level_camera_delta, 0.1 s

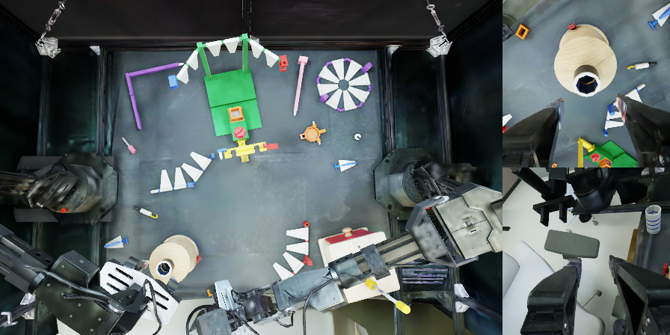R -97 619 -292, -79 37 -49, -36 37 86, 28. L -186 641 -168, -1 100 0, -87 0 49, 55. Camera 857, 2 100 9, 100 -2 0

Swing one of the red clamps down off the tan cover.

R502519498501504501499 L500500500500500500499
